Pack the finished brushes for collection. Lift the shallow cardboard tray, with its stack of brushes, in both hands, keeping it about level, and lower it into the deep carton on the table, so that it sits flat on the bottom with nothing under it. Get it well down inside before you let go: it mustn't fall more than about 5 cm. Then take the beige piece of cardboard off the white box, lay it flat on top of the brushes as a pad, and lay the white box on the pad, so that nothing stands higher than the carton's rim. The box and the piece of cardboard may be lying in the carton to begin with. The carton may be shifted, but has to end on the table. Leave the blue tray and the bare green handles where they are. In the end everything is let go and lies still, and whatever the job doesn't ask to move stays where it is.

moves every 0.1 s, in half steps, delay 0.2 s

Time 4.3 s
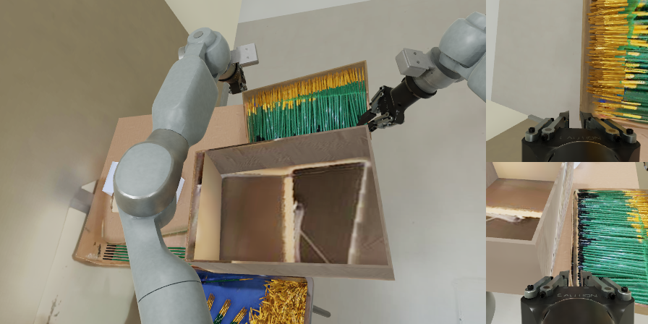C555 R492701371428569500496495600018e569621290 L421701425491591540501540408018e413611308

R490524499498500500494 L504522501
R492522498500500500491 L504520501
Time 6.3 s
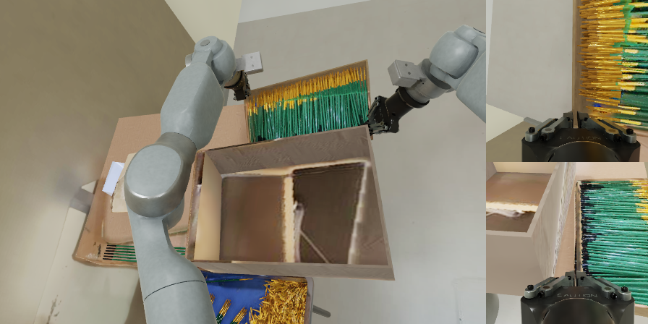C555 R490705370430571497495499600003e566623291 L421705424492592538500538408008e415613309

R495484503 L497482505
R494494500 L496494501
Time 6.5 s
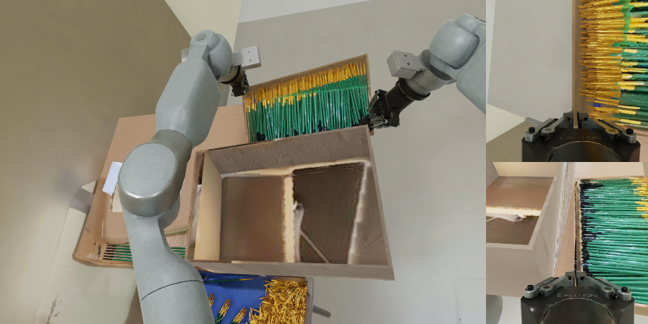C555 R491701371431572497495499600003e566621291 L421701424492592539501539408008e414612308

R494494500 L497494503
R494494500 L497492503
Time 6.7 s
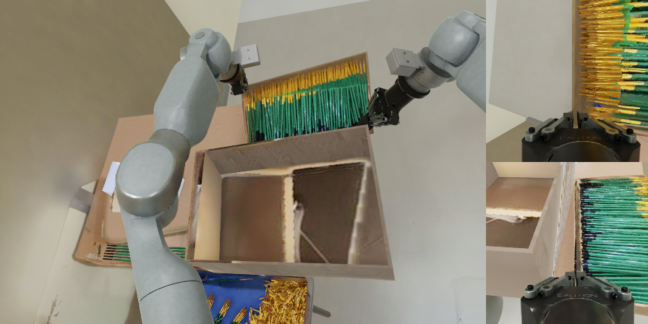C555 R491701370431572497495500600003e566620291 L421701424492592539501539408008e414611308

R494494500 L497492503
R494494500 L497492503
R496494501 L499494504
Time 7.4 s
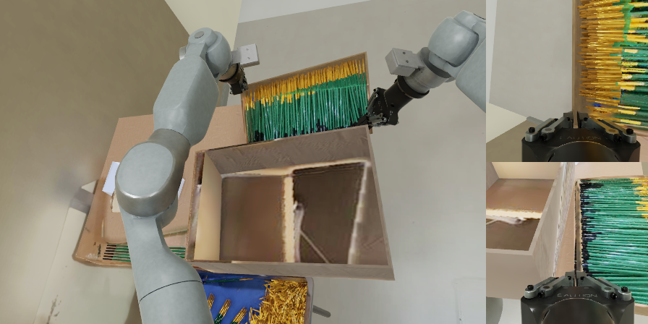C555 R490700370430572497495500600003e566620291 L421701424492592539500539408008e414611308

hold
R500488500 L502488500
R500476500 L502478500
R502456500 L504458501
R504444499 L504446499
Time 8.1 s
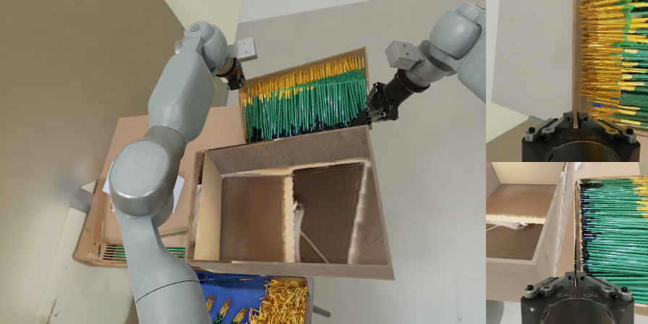C555 R491693371430571497495499600003e568616291 L421693425492592539501540408008e413607308

R506408500498500500497 L508410500
R506408500 L508410500
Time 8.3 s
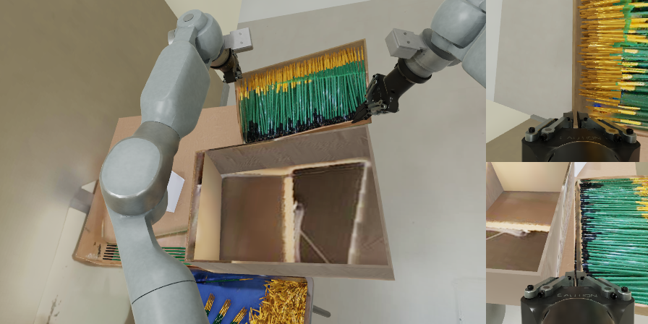C555 R491684371430571497495500600003e569611290 L422684425492592539501539408008e413603307

R503414486499500498497 L505414487
R501420471 L505418474
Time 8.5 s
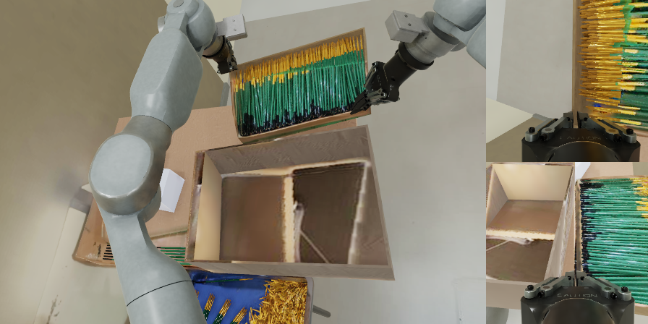C555 R492674370430571496495501600003e571606289 L422675424492592539501539408008e412598306

R493448440501500490497 L495450445
R485476420501500482497 L488476425496502501493
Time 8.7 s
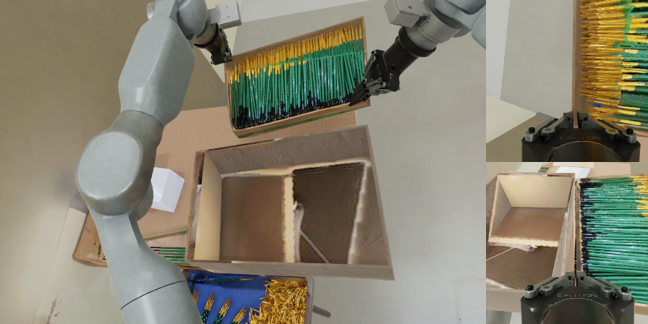C555 R492665368431572496496501600003e574600288 L423665422492591540501540408008e409593304

R480498402499498481497 L486500410494504500493
R480510400500500484497e548468467 L488508408496504501493
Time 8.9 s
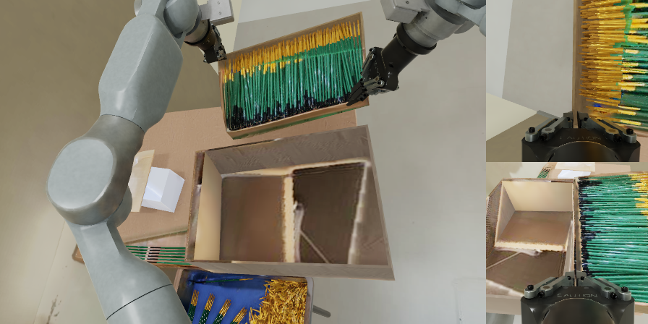C555 R490661361435576498497501600003e579594284 L421662415492592539501539408008e402590299

R483514399500500484497e541472469 L490512409496504501493
R482512400500498484497 L488512410496504501493
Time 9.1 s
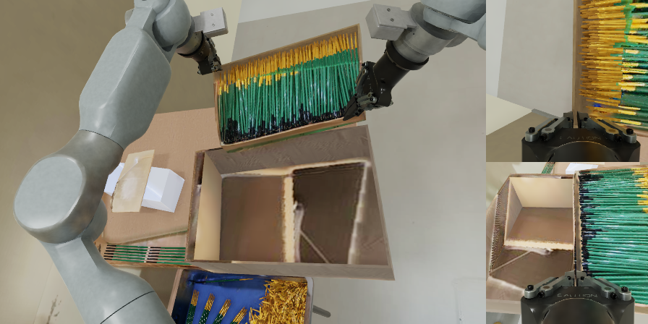C555 R488662352439579498498501600003e584589281 L418662406492592538501538408008e394588293

R482510402500498484497 L486510410
R482510402500500484497 L486508410496502501493
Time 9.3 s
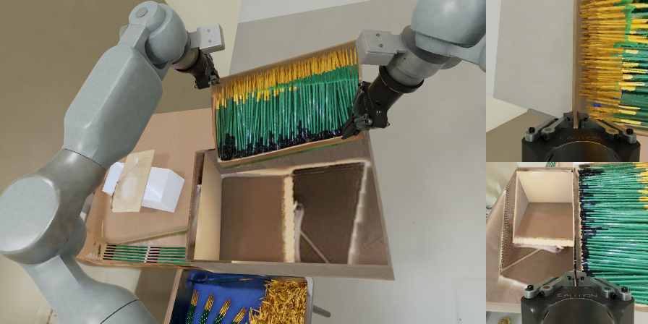C555 R485663342444583498498501600003e587586278 L417663397492593537500537407008e387587287

R482510402500500484497e496444476 L486508410495504503493
R484510403500498484497e485436478 L486508410
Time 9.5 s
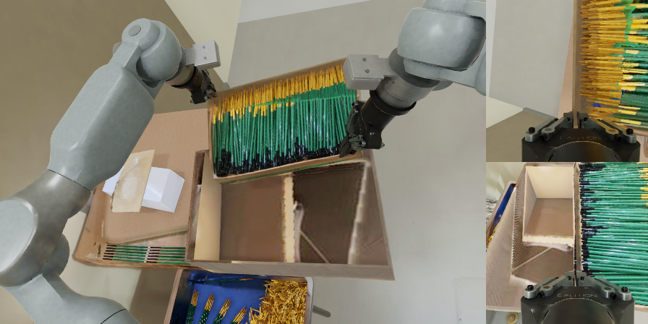C555 R483663333448586499499501600003e588582276 L415663388492593536500536407008e380588280

R489514406501498480497 L488510410496504501493
R488514408501500482497 L488510410e458510438
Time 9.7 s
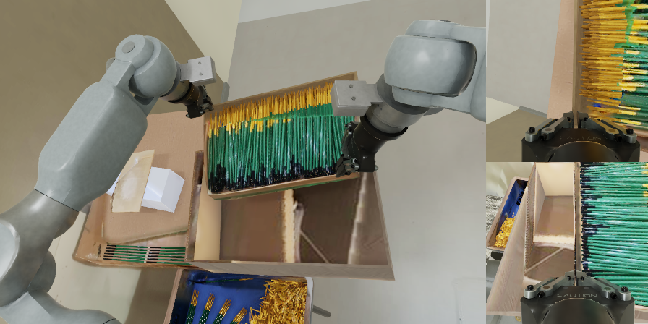C555 R480663323453588499499501600003e587577274 L413663379491593535499535406008e375589274

R488512418500500485497 L488508425e467508444
R489510429499498487497e458432477 L490506435496502501493
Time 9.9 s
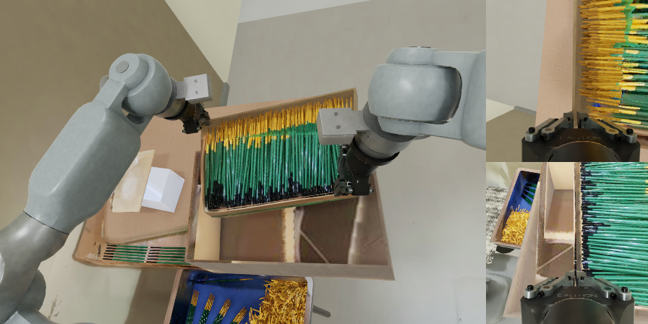C555 R479664314458591499500501600003e585572272 L411664370492594534498534406007e371590268

R497510454501498488497e460436477 L492506452
R505508474502500490497 L497502470
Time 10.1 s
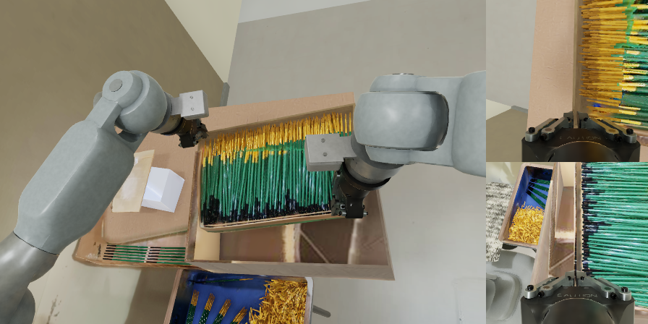C555 R476664306461592498500502600003e582567270 L410665363492594533497533406007e368592263

R504508483 L497502479
R502508484e474462481 L497504481
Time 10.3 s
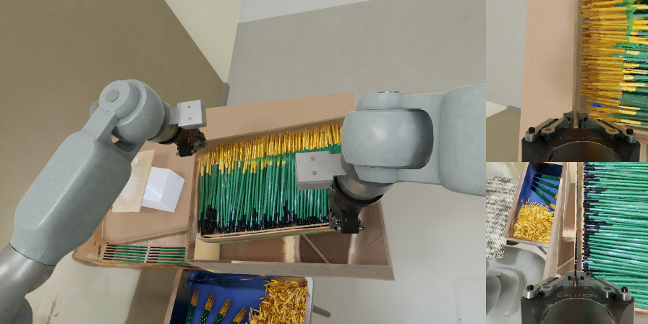C555 R476665303464593499500501600003e579563269 L409665360492594533497533406007e366593260

R504506491e473464483 L497502489
R508504502 L499500496e501490496
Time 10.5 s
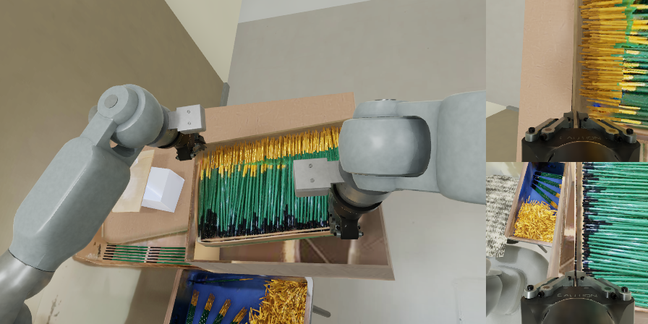C555 R475665301464593498500502600003e577560268 L409665358492594533497532405007e365594259

R507504504 Le502488499
R507504504
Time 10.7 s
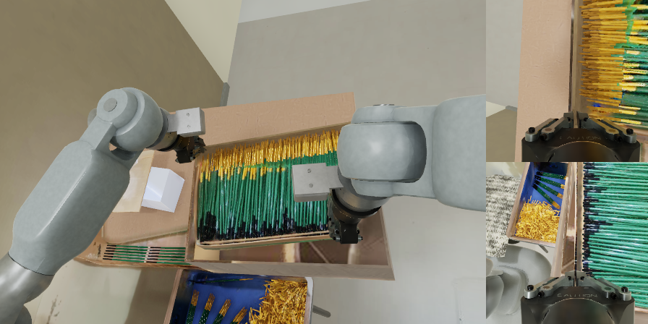C555 R475665300465594499500501600003e576557266 L409665358492594532497532405007e365594258

R507504504
R507504504
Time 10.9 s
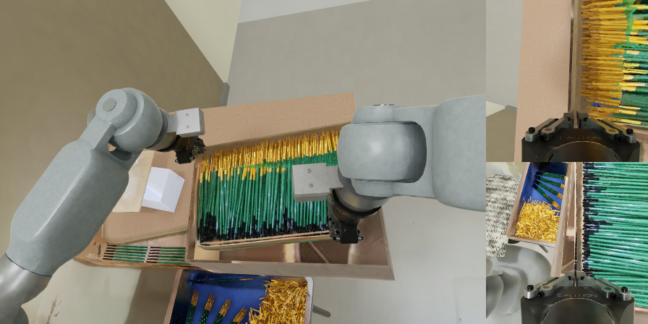C555 R475665300465594499500501600003e576557266 L409665357492594532497532405007e365593258

R505502503
R504502501
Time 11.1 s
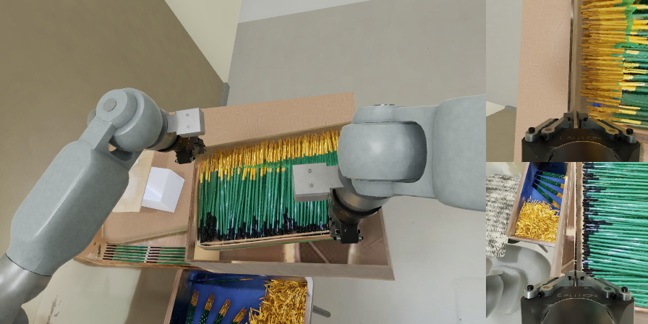C555 R476665300465594499499501600003e576557266 L409665357492594532497532405007e365593258

hold
hold
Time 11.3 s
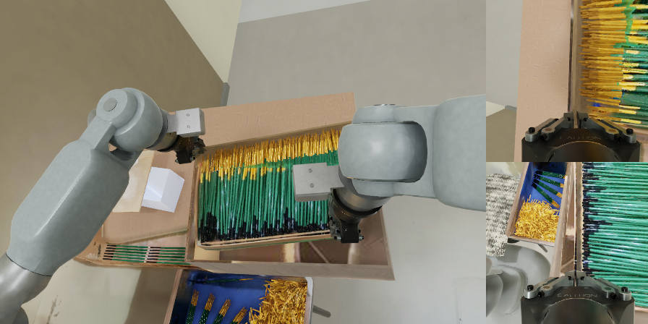C555 R476665301465594499500501600003e576558266 L409665357492594532497532405007e365593258

R502516500 L500514500
R500530500 L498528501
R499550498e465490510 L496552499
R499564498e455492513 L495566497
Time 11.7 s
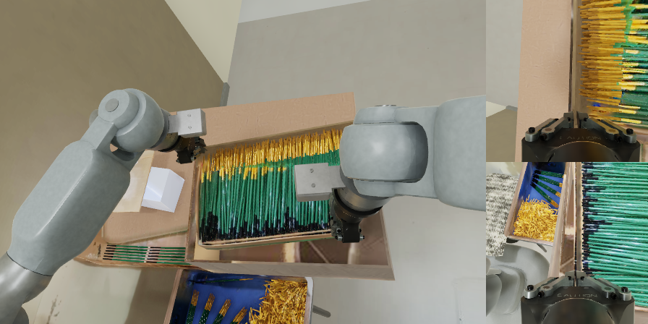C555 R476668301465594499500501600003e575558267 L409667358492594533496533406007e365593258

R501570496 L498574493
R501574496499500498497 L497576495
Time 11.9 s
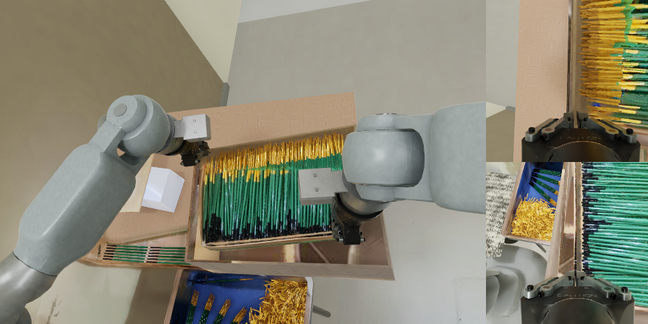C555 R476674301465594499500501600003e572558269 L409674358492594533496533406007e365595259

R500578494492498498497 L495580495
R499578496490498499497 L495578495
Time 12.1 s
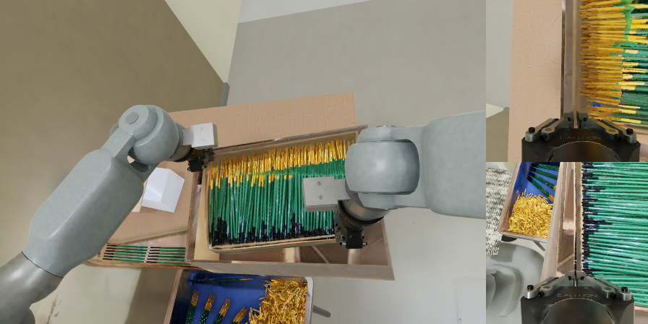C555 R476682301465594499500501600003e569560272 L409681358492594533496533406007e365596260

R499572498488500499497 L497570497
R497566495488500499497 L496564499
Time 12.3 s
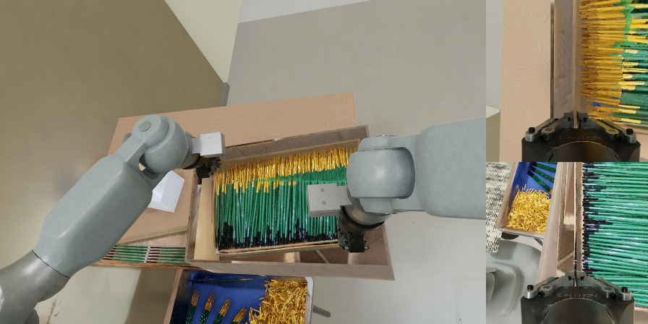C555 R476690301466594496499504600003e568565276 L409690358492594533496533406007e365598261

R497556497490500499497 L496556499
R497550497494500500497e506552526 L496550499
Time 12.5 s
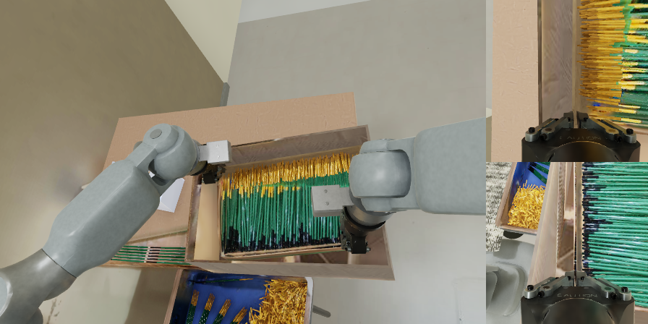C555 R476696301466594492499508600004e566570279 L409696358492594533496532406007e366599262

R497540497e511548521 L496538499
R495532495 L496532499e507492512
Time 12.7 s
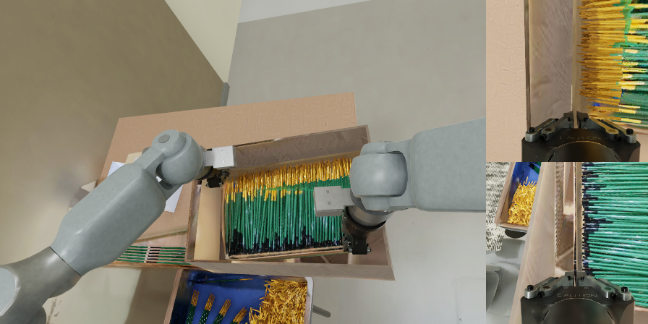C555 R476702301467594490499510599004e566574282 L409701358492594533496533406007e366599263

R497522497 L498524501e507490512
R496516499 L496516501
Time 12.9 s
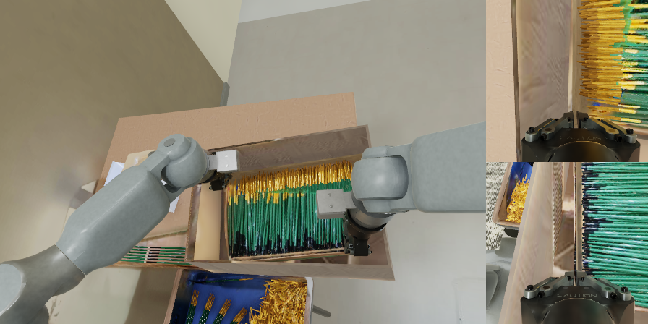C555 R476705301466594490499511599004e566578283 L409705357492594532496532405007e367599265

R496508499 L496508501
R497504497e505512503 L494506499
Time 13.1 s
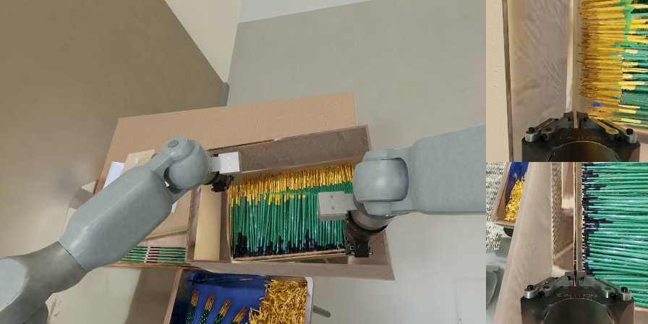C555 R476707301466593490500511599004e566579284 L409706358492594533496533406007e367599266

Re506510501 L496504499
L496504499
